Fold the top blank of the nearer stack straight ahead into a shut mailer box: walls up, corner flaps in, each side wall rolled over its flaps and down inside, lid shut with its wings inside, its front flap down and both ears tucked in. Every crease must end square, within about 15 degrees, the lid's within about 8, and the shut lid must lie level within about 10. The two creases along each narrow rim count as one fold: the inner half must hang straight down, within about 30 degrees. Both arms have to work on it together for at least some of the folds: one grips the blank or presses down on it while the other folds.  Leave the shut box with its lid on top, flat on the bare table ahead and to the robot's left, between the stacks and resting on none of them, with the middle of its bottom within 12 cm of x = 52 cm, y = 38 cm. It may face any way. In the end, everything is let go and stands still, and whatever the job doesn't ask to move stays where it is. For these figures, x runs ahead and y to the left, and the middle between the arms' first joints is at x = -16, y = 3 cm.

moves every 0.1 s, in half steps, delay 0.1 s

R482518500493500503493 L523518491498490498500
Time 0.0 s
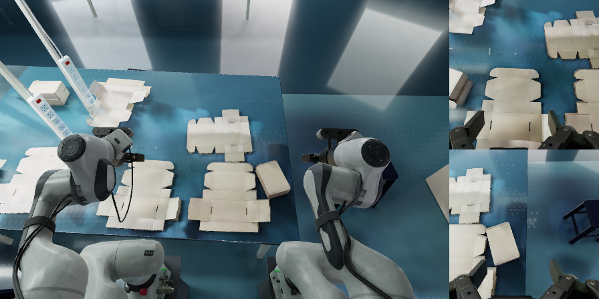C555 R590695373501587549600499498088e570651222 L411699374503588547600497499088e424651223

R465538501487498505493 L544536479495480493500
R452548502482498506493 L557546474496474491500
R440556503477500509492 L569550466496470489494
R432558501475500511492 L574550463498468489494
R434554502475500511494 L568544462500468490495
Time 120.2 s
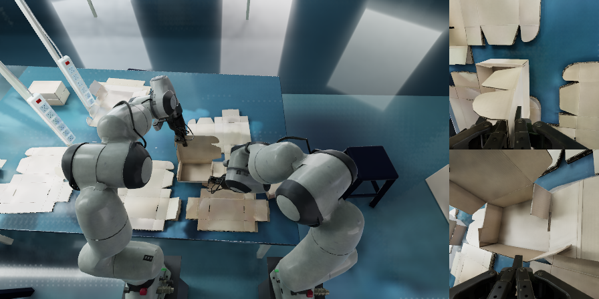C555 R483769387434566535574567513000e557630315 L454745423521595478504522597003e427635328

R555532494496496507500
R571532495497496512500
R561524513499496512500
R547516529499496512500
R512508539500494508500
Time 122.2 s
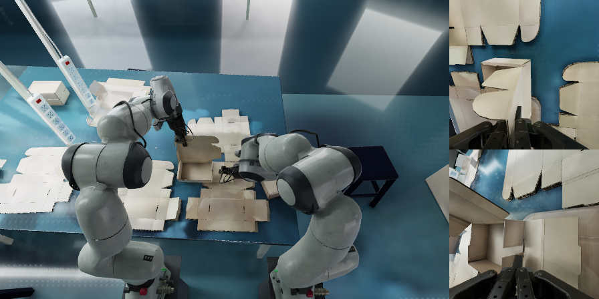C555 R498771402434567535574566513000e560632321 L454745423521595478504522597003e427635328

R589490513495504476505
R579494513495504476500
R549498509496504472527
R525504508495504468535
R496518501495502474540
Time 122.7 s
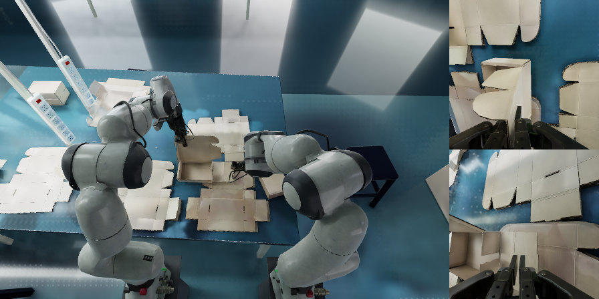C555 R512768406445575537582556510007e563630317 L454745423521595478504522597003e427635328

R471526502496500481540
R462532504497500487531
R472536508496502491519
R477542511495502495516
R481544514494502499510
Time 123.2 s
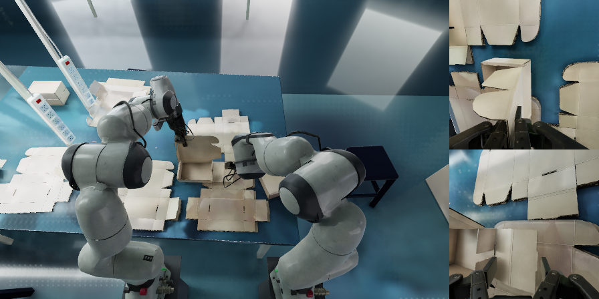C555 R511769405455582536589544510065e560630316 L454745423521595478504522597003e427635328

R481544514496504499510
R481542514
R481540514
R481536512
R485532513
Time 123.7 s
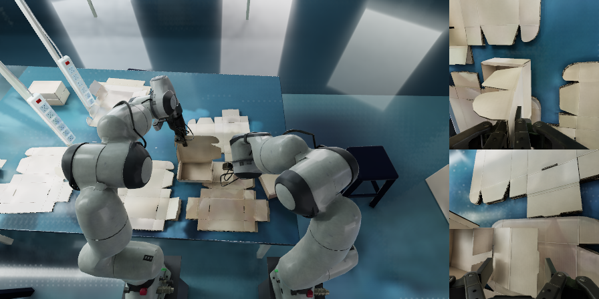C555 R509773405456582536589545508075e558632320 L454745423521595478504522597003e427635328

R489528512
R493524513
R493522513
R495522513
R494522511
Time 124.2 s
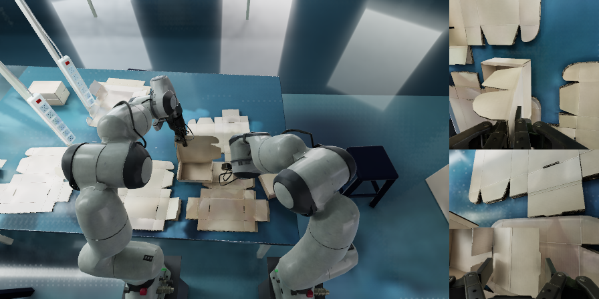C555 R508774405456582536589545507075e557633321 L454745423521595478504522597003e427635328

R495522511
R496518507
R499510506
hold
R502496500
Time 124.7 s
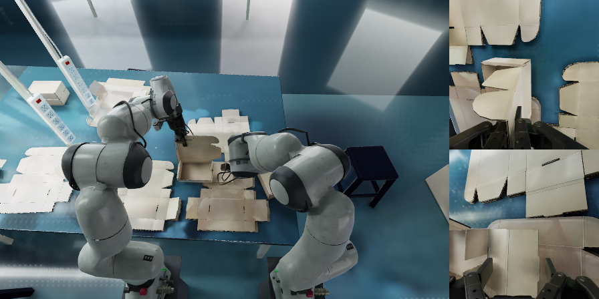C555 R507777407457583535590544507075e556635324 L454745423521595478504522597003e427635328

R500492498
R501492496
R501492496
R501492496
R501492496
R501492496
R501494496
R501494496
R501498494
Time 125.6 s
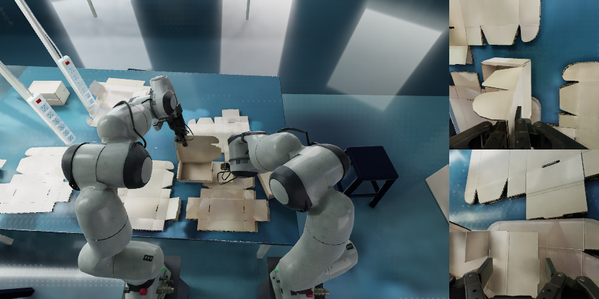C555 R507777408457583536590544507075e556635324 L454745423521595478504522597003e427635328

R502500492
R502502492
R501502494
hold
hold
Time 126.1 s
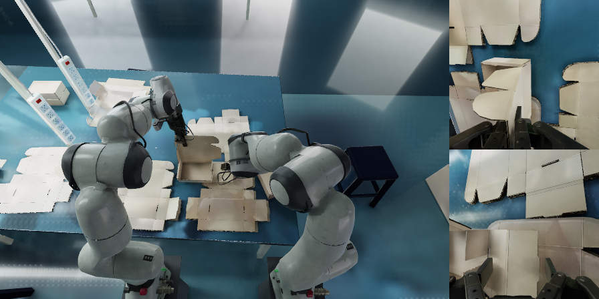C555 R507777407457583536590544507075e556635324 L454745423521595478504522597003e427635328

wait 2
R501504504502500511500
R503510507504504519500
R506514510506504528500
R512514513508506530500
R514514511503500531489
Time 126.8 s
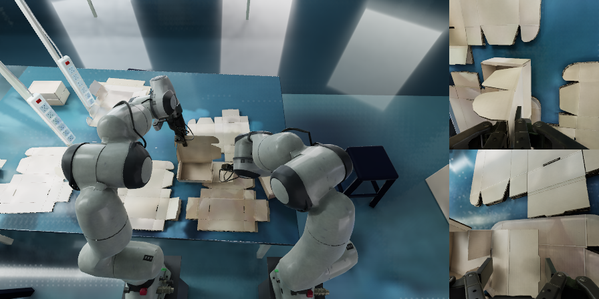C555 R507777407450578538586551507075e557635324 L454745423521595478504522597003e427635328

R515512507499496533489
R511512505495492534482
R510514500493488533492
R507518497492488527481
R503522495491492521488
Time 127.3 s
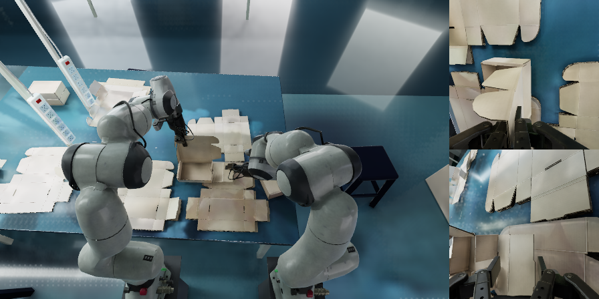C555 R509776408435565539573568509056e561635326 L454745423521595478504522597003e427635328

R495522493491494512480
R490520492492494507491
R487516493493494505484
R485512493493494503492
R483504492493494503485
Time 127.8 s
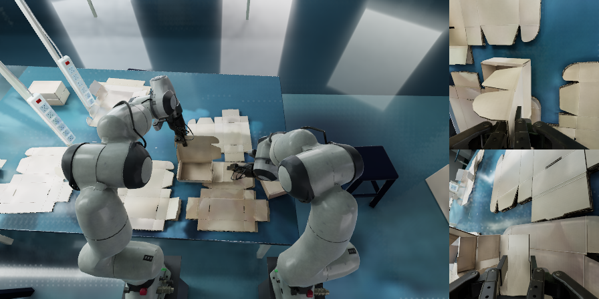C555 R509777408431561538569572510031e563636328 L454745423521595478504522597003e427635328

R482496490493494503493
R479490491492496498486
R477482491493496494493
R479480491494498482489
R479480491492500470495
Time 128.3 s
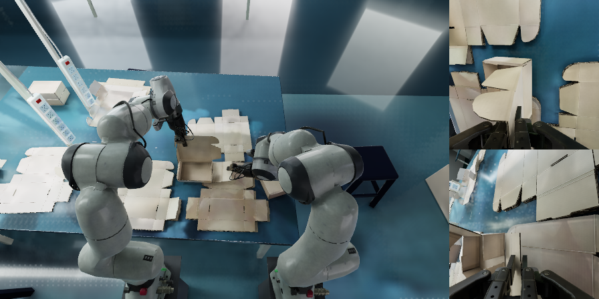C555 R507775408431562537569572510013e562635327 L454745423521595478504522597003e427635328

R481484494493504459494
R482488496494504452500
R484492500495506450500
R485496505495506448500
R488502508494506452500
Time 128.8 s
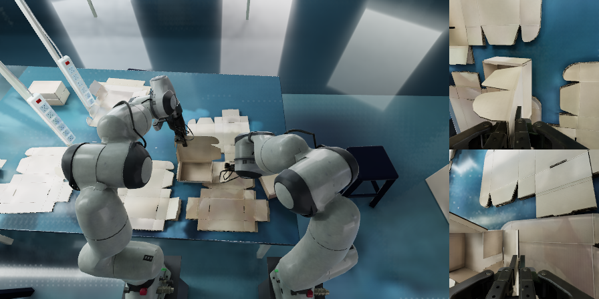C555 R505772405451579537586551506007e557632320 L454745422521595477504522597003e427635328

R489504514498506465500
R496512518498506471500
R499518514499504475500
R500522508496504481500e463508492
R497524503496504479500
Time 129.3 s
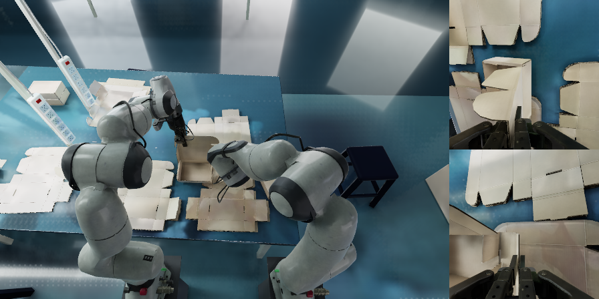C555 R503769407470588537595531503007e552633317 L454745422521595477504522597003e427635328

R494516501499506475500
R490518498497504475500
R490512498498504473500
R492514500497504467500
R494510509501504467500
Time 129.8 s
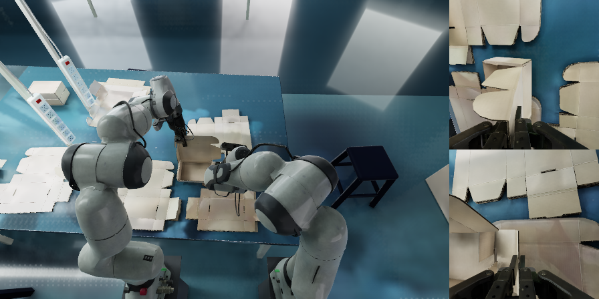C555 R502770405483592536598518500007e543633309 L454745423521595478504522597003e427635328

R495510515503504460500
R493508523504506452500
R491506531505506442500
R487502540508506436500
R488500544511506433500
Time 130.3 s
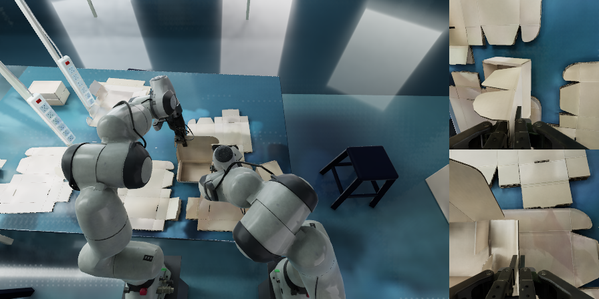C555 R501771401501595532600500496007e531636297 L454745422521595477504522597003e427635328

R491498549513506433500
R493496550512504435500
R497492551514502456515
R500488547513500478515
R507484541514498501515
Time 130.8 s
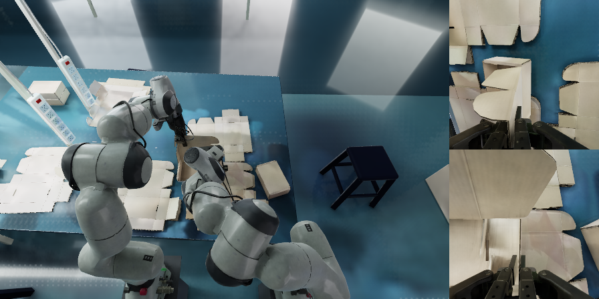C555 R497773402531590531595469494014e512651287 L454745423521595478504522598003e427635328

R508478530510496519500
R505474524507494532500
R502476509503492542500
R498476500500490545505
R493478494499490549505
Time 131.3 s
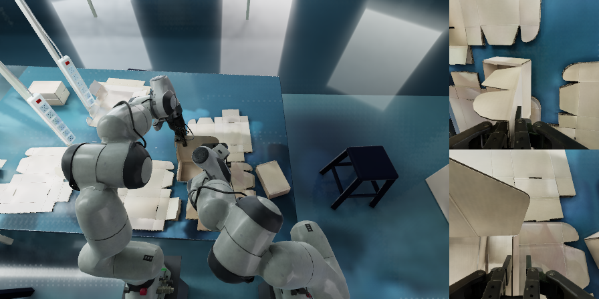C555 R499771407520591537598481493023e515648289 L454745423521595478504522597003e427635328

R483482494499490549509
R478482497503490550505
R473482500506490548509
R473484502507490541505
R478478505507492532500
